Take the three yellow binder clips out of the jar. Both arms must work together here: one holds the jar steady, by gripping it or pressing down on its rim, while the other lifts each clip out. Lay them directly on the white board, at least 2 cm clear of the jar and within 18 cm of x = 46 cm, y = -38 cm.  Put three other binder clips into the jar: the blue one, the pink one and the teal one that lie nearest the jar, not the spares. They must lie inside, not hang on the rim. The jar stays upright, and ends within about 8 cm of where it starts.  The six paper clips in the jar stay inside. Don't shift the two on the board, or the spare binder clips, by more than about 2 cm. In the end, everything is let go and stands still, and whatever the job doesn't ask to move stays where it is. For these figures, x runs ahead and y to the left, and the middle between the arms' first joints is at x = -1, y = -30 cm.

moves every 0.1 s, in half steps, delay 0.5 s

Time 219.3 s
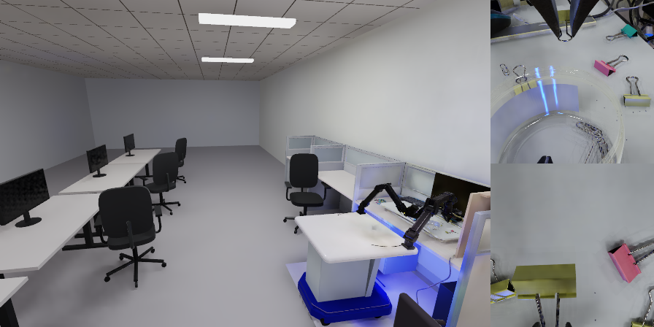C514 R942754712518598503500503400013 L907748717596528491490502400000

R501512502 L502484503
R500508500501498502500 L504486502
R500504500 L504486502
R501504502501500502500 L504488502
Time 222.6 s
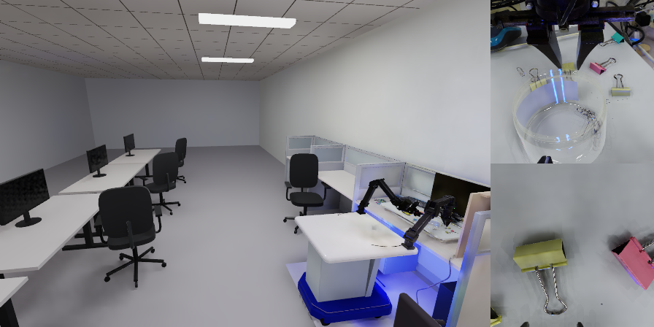C514 R940758713512599502481504402024 L887735719596528490489505401000

R505466487508528494500 L481490570493498497540
R502470486506528495500 L491490573493500497525
R500474490505520496500 L494488543493500497509
R502476489505520496500 L496488542495502496500
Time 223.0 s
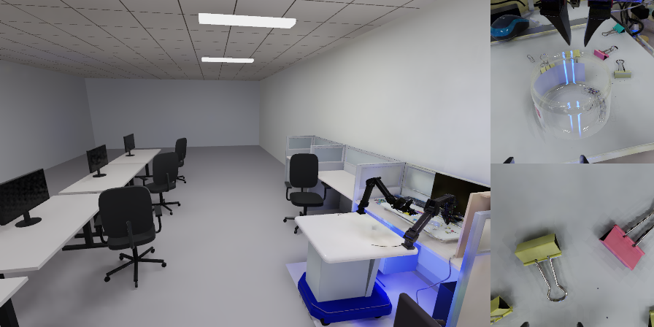C514 R941754711515599504468509406024 L878733726595528490488504401046

R501476484506522498500 L495494558496504498500
R500472483506526495500 L496490570493502497500
R499476486505520496500 L497490544493502497500
R503478488505520496500 L496492542
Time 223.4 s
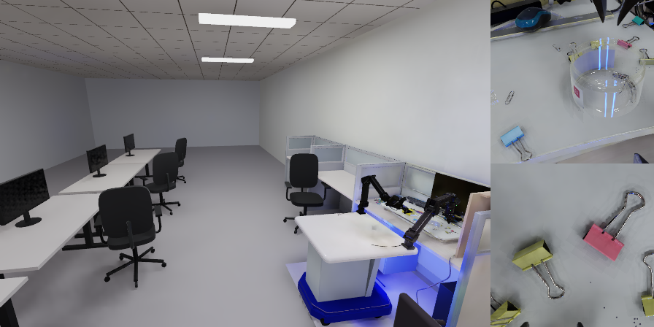C514 R942751709518598505454513412024 L875733739595528489488503401086

R503482483503522498500 L494492556496502498500
R502482482503526498500 L494490571496502498500
R501482484503518498500 L495494545
R502482482502520499500 L497498544499504498500
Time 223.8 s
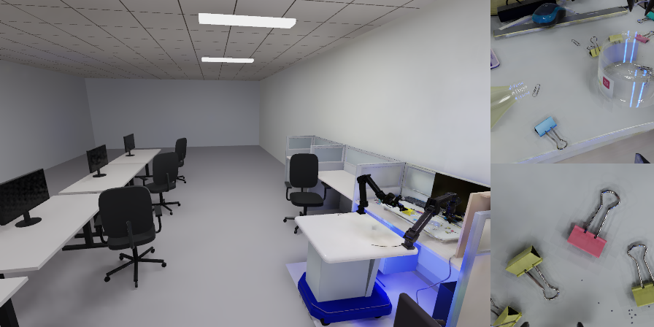C514 R941749706518598505443515419024 L873733751595529487486503401087

R499484478502522499500 L495498558
R501486474502526499500 L493494569499504498500
R503488480500520497500 L494496543
R503484480500520497500 L494498543
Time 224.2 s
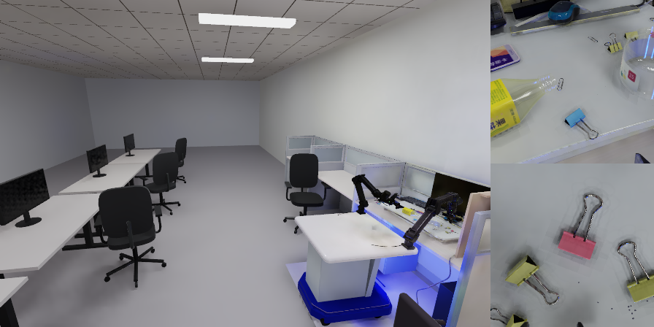C514 R942748705519598505433516428024 L872733763595529486484502401087

R502484479500524497500 L495498558500504500500
R501484474500526497500 L494496571
R500486480500518497500 L496498542
R501486487498510497500 L495498541500506500500
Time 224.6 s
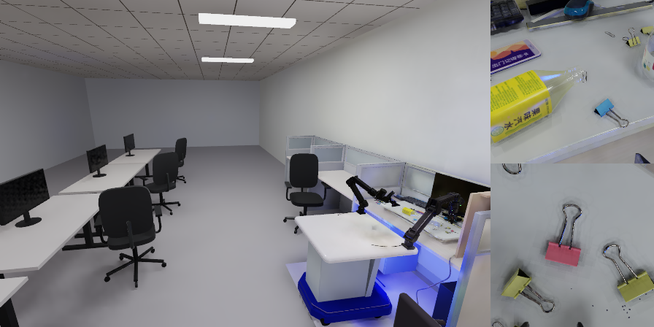C514 R942748701518598503423516438024 L870733774594529483482501402087

R501486494 L494496556499508498500
R500486497 L492496567499506498500
R500488497 L494498536500508500500
R500490497 L493496535502510499500
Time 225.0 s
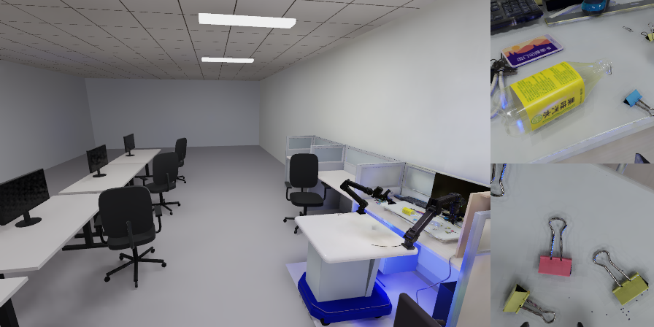C514 R942747698517598502416516448024 L869734786594530483482501402087

R500492497 L494492553500510497500
R500492497 L493490559499510496500
R500494497 L493486532501514494500
R499494496 L495484523503514493500
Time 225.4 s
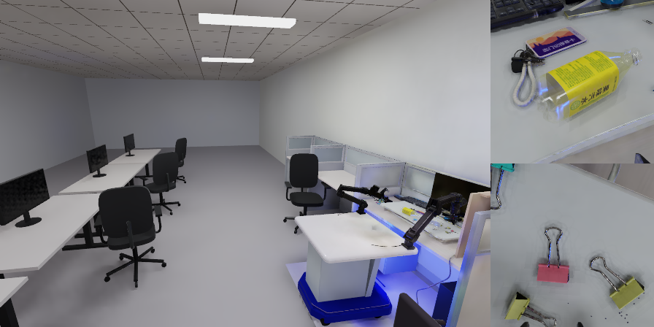C514 R943747697518598501415516450024 L867735798593531482481500402087

R499494496 L498484528504510492500
R500494497 L498486528505508494500
R500492497 L498484521505508494500
R500492497 L500486517504506495500
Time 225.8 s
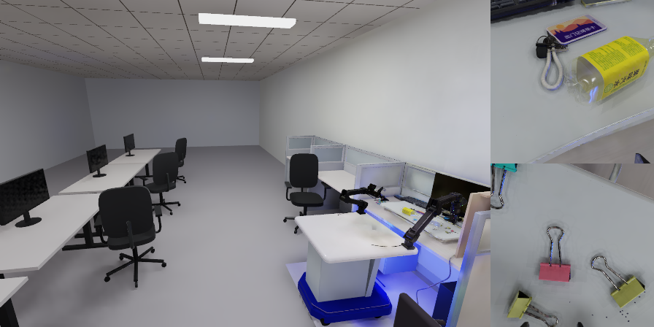C514 R943746697519598501415517450024 L866737810592533480480498402087

R502492496 L501486514504506495500
R503490498 L502486513504504495500
R503488498 L502488513504504495500
R503488498 L502488513504504495500
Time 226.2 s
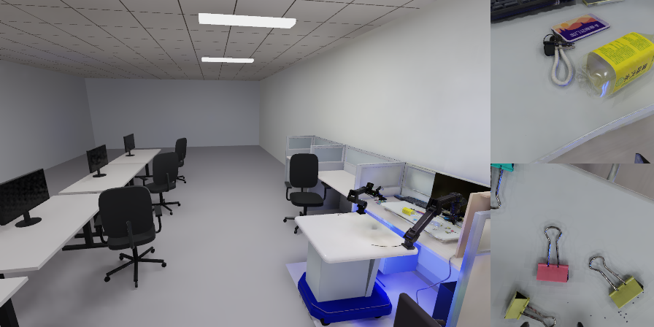C514 R943747697518598501415516450024 L865736816592532477477498403087

R500492497 L501488514504504495500
R499494496 L501488509504504495500
R499494496 L502488503505504496500
R500494497 L504486499505504496500
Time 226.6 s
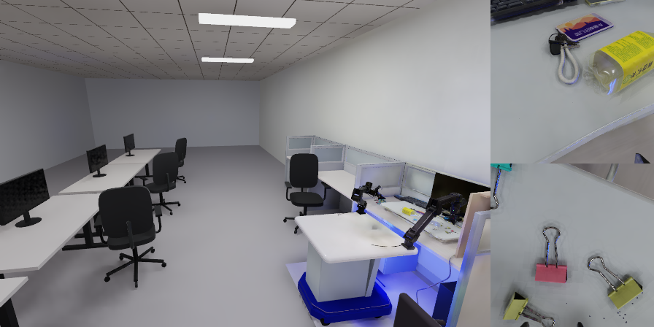C514 R943747697518598501415516450024 L864736819592532476476497403087

R500494497 L504488499504504495500
R499494496 L503490500504502495500
R499494496 L503488500504502495500
R500492497 L503490500
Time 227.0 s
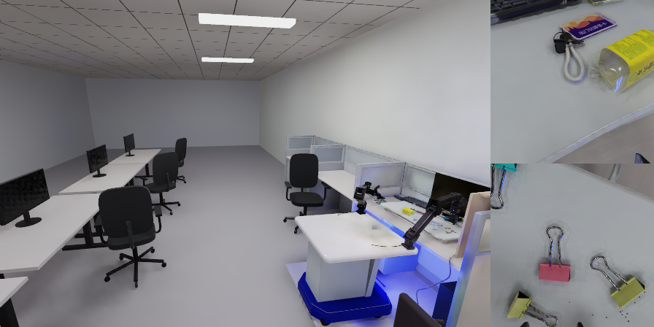C514 R943746697518598501415517450024 L864736821592532476476498403087

R500490497 L503490500
R500490497 L504490499
R502490496 L504490499
R503490498 L504490502
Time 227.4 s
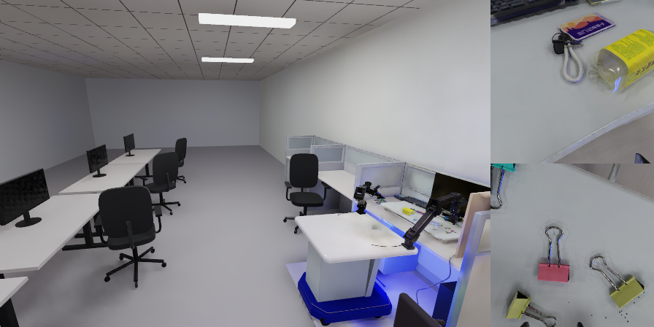C514 R942747697518598501415516450024 L864736820592532476475498403087

R503490498 L504492502
R500492497 L503490500
R500492497 L503490500
R500492497 L503492500
R500492497 L503490500
R500492497 L504492499
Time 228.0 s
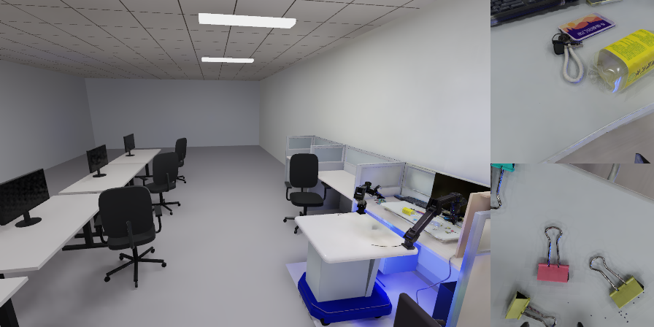C514 R943746697518598501415516450024 L864736820592532476475498403087

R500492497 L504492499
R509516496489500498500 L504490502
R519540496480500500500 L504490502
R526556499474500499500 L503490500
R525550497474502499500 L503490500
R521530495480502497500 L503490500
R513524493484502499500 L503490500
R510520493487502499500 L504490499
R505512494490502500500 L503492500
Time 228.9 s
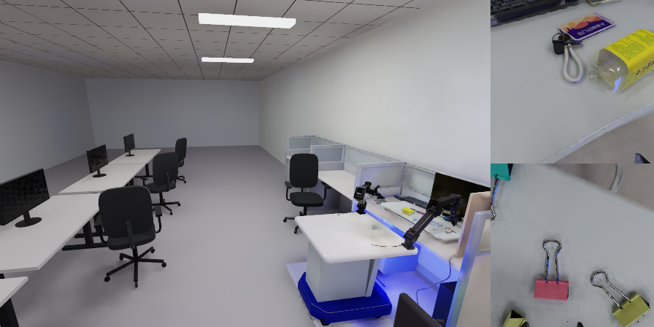C514 R945755697516598492415510448024 L864736821592532476475499403087

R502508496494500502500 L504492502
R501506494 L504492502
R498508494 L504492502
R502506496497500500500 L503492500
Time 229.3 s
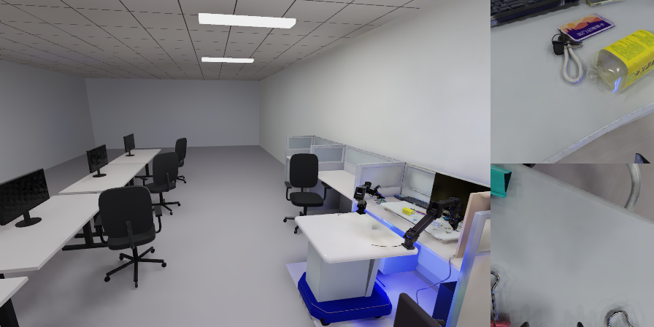C514 R948762697516597482415505447024 L864736820592531476475499403087

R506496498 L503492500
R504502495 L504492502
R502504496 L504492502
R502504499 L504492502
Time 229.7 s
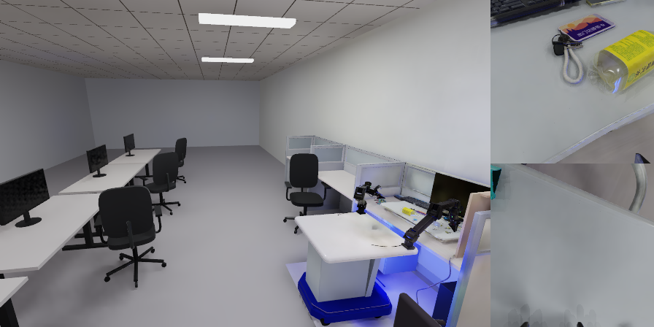C514 R947767697513597480415501447024 L864736821592531476475499403087

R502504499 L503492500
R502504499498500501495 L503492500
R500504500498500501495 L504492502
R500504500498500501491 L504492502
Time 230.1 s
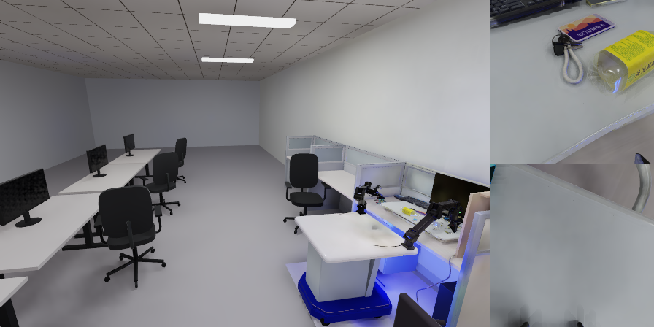C514 R948767697515597480415502447024 L864736821592531476475499403087

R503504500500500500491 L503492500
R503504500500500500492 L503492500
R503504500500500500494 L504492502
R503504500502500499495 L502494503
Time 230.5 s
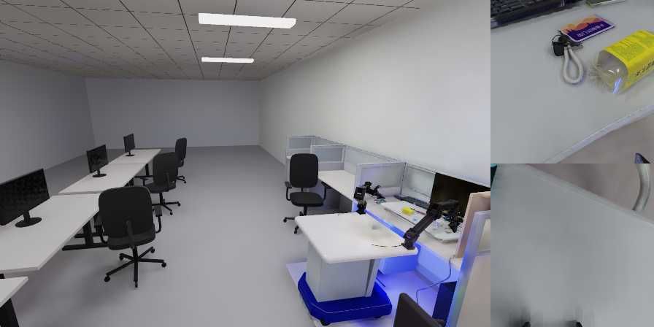C514 R948767697514597479415501447020 L864736820592531476475499403087

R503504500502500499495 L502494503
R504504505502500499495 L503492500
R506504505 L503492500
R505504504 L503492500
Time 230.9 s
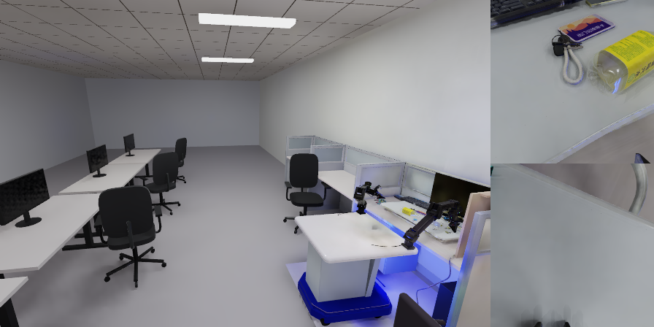C514 R948767697514597479415501447008 L864736820592531476475499403087

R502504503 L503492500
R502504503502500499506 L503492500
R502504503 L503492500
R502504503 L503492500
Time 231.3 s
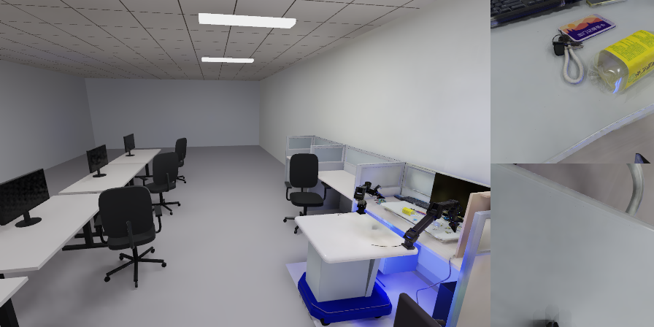C514 R948767697514597479415501447000 L864736821592531476475499403087

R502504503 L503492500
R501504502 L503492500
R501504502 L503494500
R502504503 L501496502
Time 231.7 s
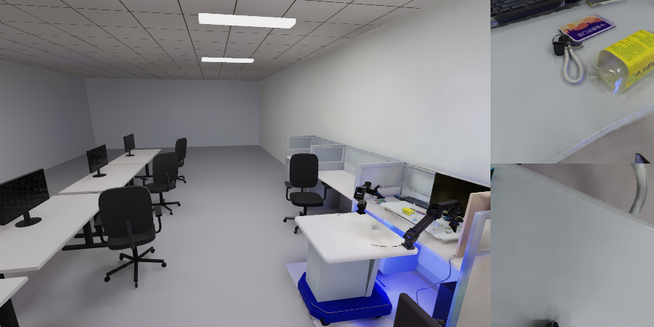C514 R948767697515597479415501447000 L864736821592531476475499403087

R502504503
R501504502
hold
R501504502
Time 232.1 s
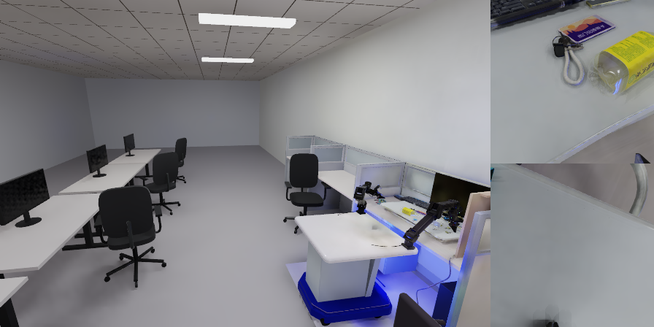C514 R948767697515597479415502447000 L864735821592531476474500403087

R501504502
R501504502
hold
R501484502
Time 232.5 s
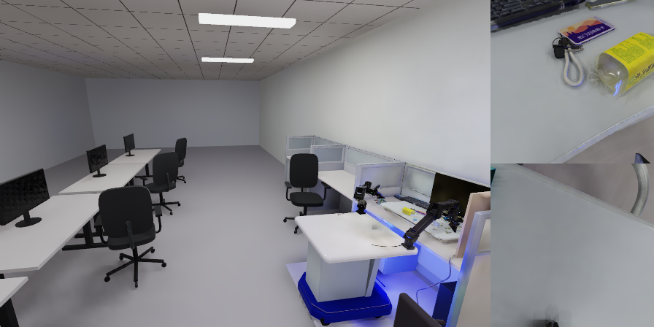C514 R948767697515597479415502447000 L865735821592530475474500403087

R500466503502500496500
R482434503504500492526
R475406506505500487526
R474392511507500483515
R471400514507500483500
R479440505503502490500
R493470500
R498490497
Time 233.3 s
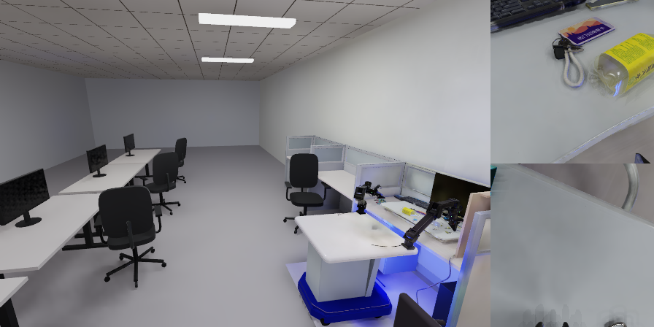C514 R946758697518597481415506447023 L865735821592530475474500403087

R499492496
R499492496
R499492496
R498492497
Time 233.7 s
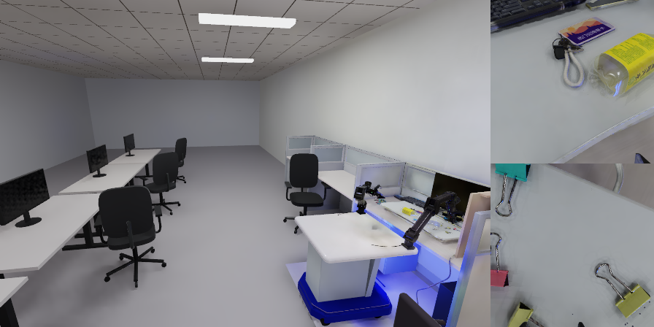C514 R943747700525596485416514448025 L865735821592530475474500403087

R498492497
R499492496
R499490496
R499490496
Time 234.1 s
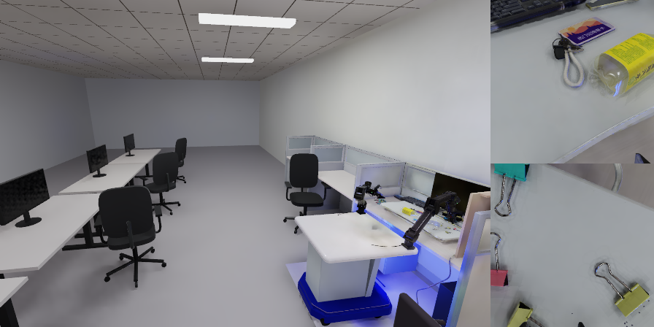C514 R943747700525596485416513448025 L865735821592530475474500403087

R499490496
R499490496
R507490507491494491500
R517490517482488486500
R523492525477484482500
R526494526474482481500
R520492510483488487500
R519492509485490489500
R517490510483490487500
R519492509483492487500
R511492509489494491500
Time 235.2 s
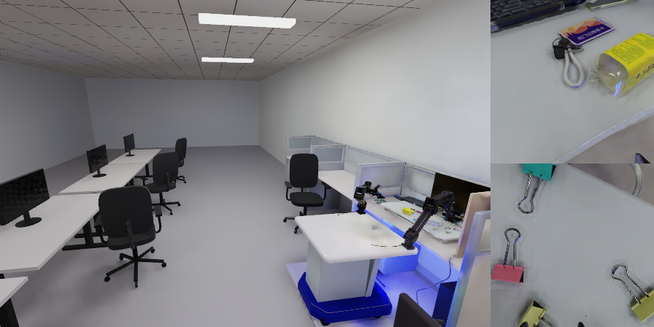C514 R946747704534591477422514439025 L865735821592530475474500403087

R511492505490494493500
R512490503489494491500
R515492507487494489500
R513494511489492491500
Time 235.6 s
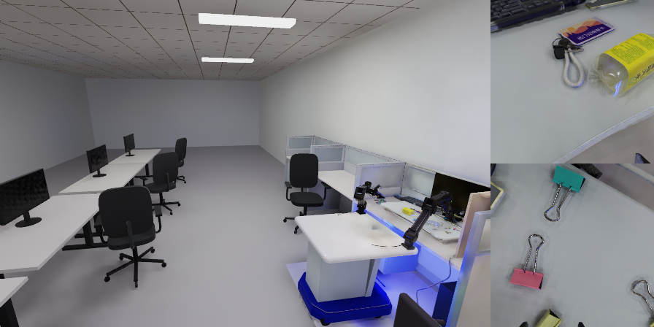C514 R949747707541587472427513433025 L865735821592530475474500403087

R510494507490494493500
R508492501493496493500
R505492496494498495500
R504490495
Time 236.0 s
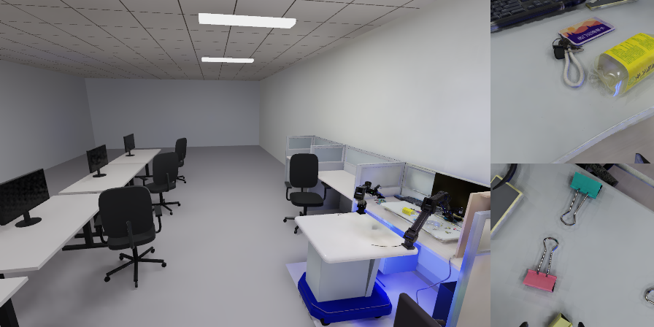C514 R950747708545584469430512430025 L865735821592530475474500403087

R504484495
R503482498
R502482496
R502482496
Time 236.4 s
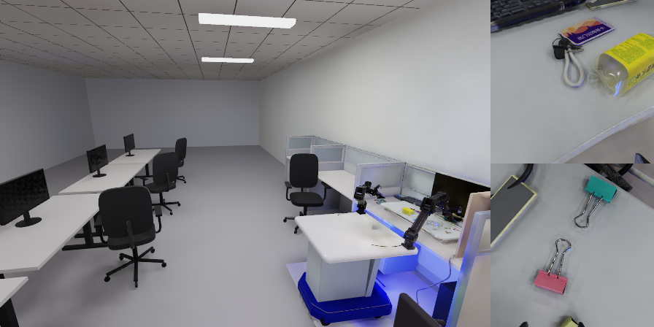C514 R951748710547582468432510427025 L865735821592530475474500403087

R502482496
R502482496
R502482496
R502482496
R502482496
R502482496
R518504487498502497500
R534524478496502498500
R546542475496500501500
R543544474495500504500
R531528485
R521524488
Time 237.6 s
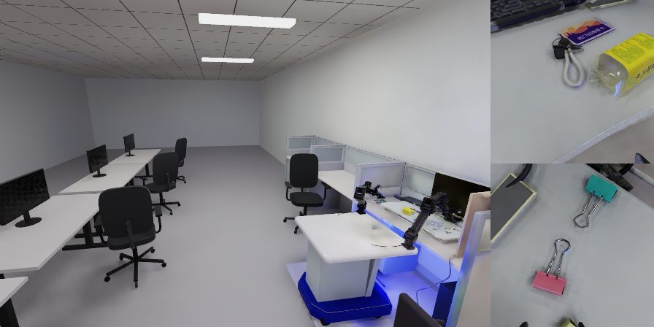C514 R952749710548582468433510427025 L865735821592530475474500403087

R518520494498498501500
R516516496
R506514495
R502512496497500502500
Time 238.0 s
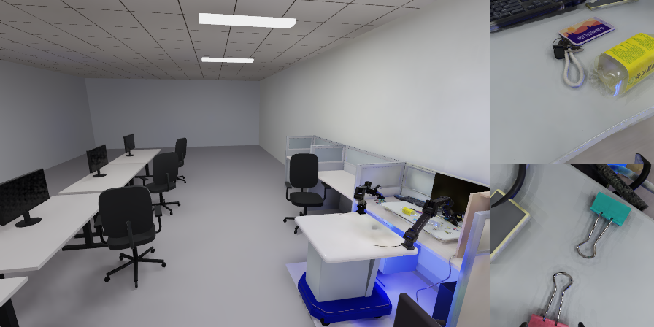C514 R959758704545582465431507428025 L865735821592530475474500403087

R503506500
R502504499498500501500
R500508497
R500510497
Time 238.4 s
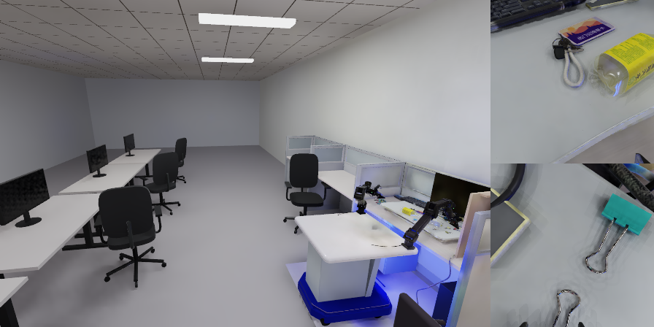C514 R961764704544583465432505427025 L865735821592530475474500403087

R502506499
R501506502
R501506502
R500506503502498503495
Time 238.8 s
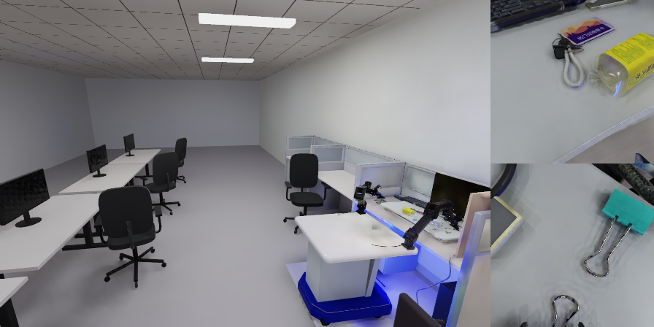C514 R961766704543583464432504427025 L865735821592530475474500403087

R500506503502498503495
R498506501502498503491
R497506502502500503491
R498506504502500503492
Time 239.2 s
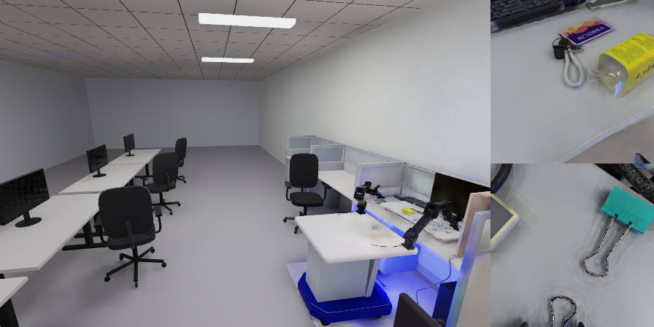C514 R962766704544582463432504427025 L865735821592530475474500403087

R498506504502498503493
R497506502502498503494
R497506502502498503495
R498506504502500503495
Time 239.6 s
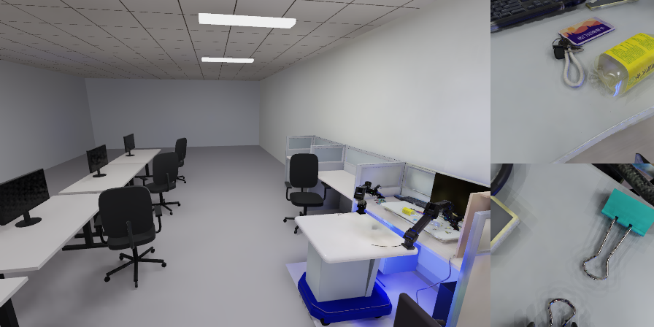C514 R962766703544582463432503427014 L865735821592530475474500403087

R498506504502500503495
R495506504502498503506
R496506501
R495506504
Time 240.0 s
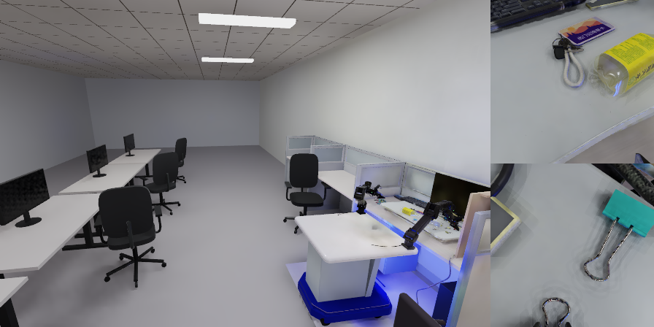C514 R962766704544582463432504427012 L865735821592530475474500403087

R495506504
R495506504
R494506502
R494506502
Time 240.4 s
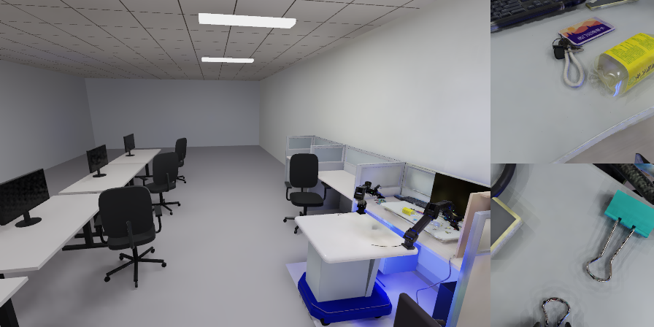C514 R962766704544582463432504427012 L865735821592530475474500403087

R495506504
R495506504
R494506502
R496506501
R495506504
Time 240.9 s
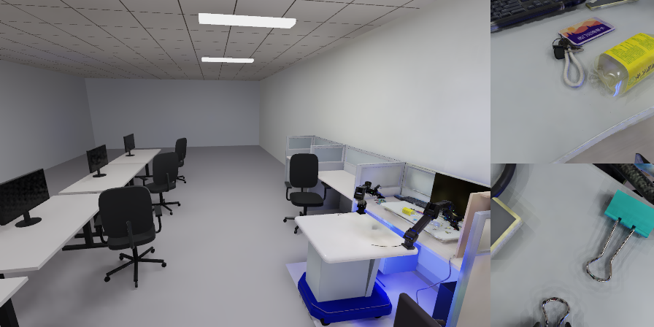C514 R962766704544582464432504427012 L865735821592530475474500403087

R495506504
R494484502501500502500
R496464501503500498500
R497438500506500491500
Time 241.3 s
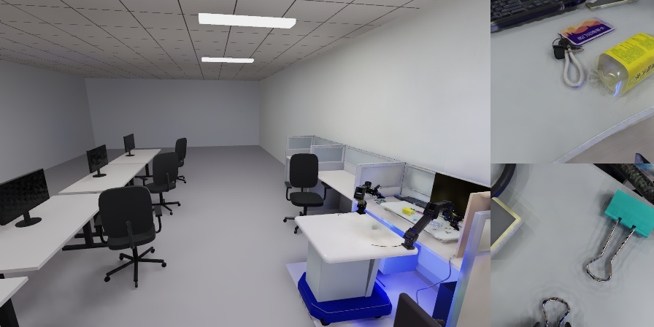C514 R962766704544582464432504427012 L865735821592530475474500403087

R500416500511500485500
R492402503514500482500
R483408507517500486500
R459432512516500498500
R443450516516500508500
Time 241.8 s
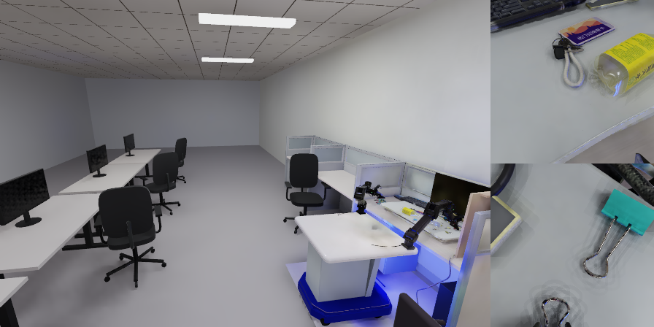C514 R961763704544583465432505427012 L865735821592530475474500403087

R440466519512500513500
R434476521510500517500
R425482519510500520500
R436482517507500517500
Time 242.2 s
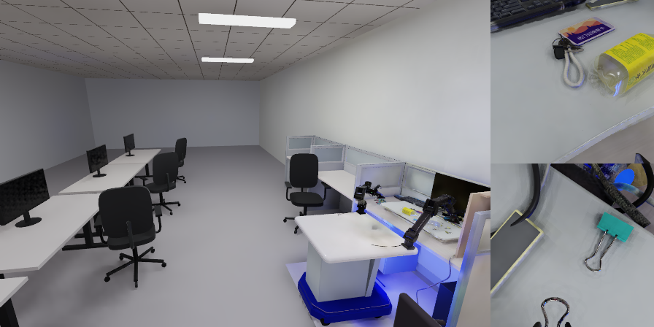C514 R958748705550582473433517428012 L865735821592530475474500403087

R436484517506502518500
R428490517505502521500
R434492515506502518500
R436490517507502517500
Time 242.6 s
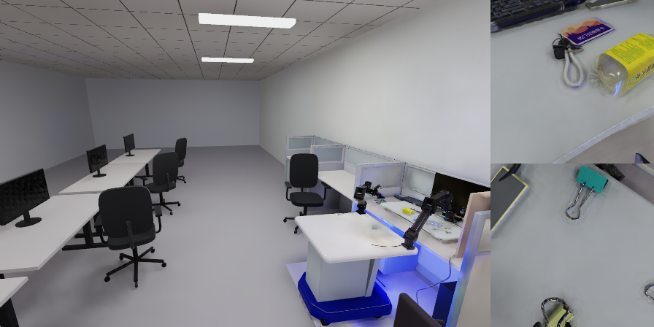C514 R946745709539590479431513429012 L865735821592530475474500403087

R431488517511502515500
R425490519511500515500
R443512516508500514500
R461538514504502516500
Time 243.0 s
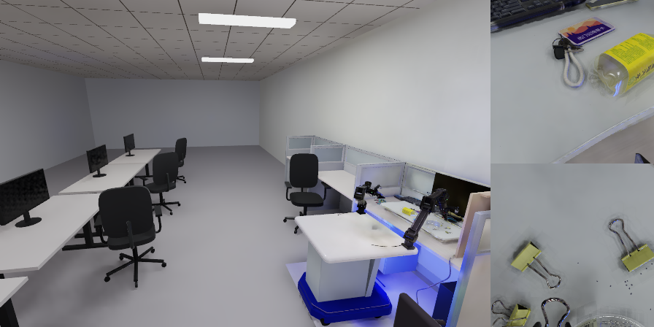C514 R934744712527595482430506429012 L865735821592530475474500403087

R480556507504502512500
R494552502504502505500
R504540502
R507520503503502498500
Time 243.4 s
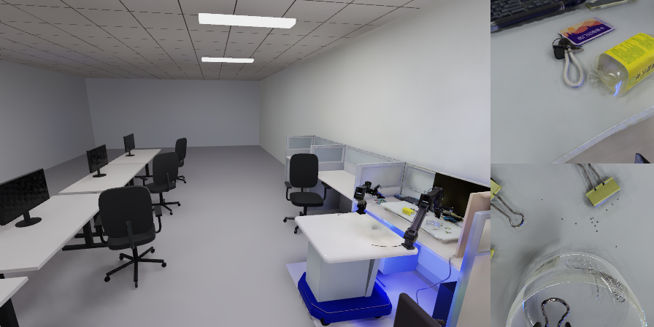C514 R921744716517598486429502429012 L865735821592530475474500403087

R504516499
R502518499
R502516499
R503508500
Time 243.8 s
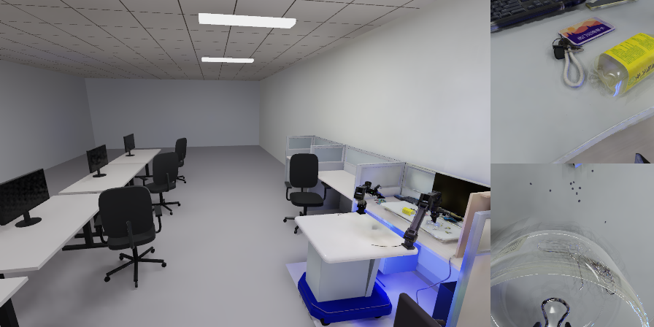C514 R918756717509599487429497430012 L865735821592530475474500403087

R502506499
R502504499502500499500
R502504499
R502506499
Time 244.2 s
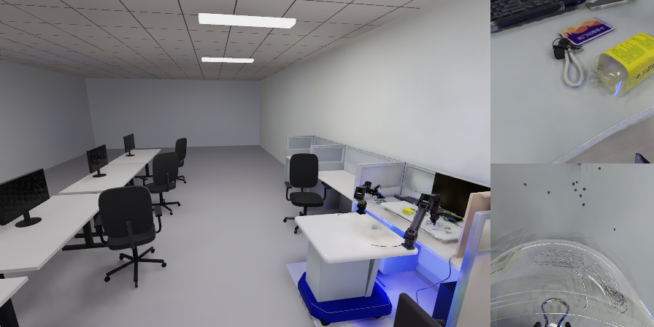C514 R918761716509599487428497430012 L865735821592530475474500403087

R500504500
hold
hold
hold
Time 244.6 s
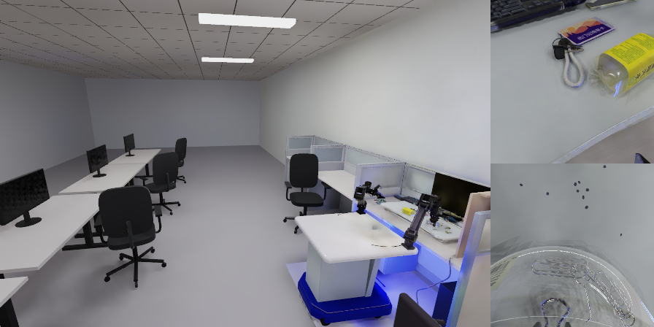C514 R918764716509599487428498431012 L865735821592530475474500403087

hold
R501498502500500500514
R501498502500500500508
hold
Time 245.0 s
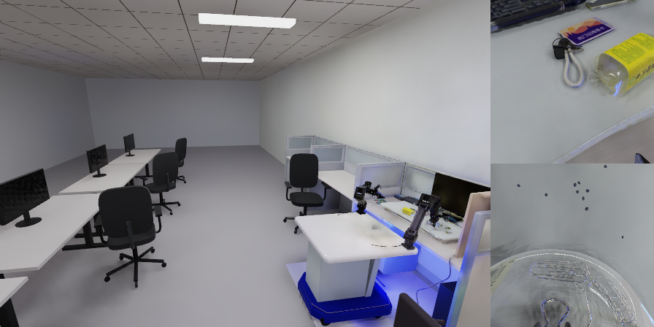C514 R918764716509599488428498431012 L865735821592530475474500403087

hold
hold
hold
hold
R494470502
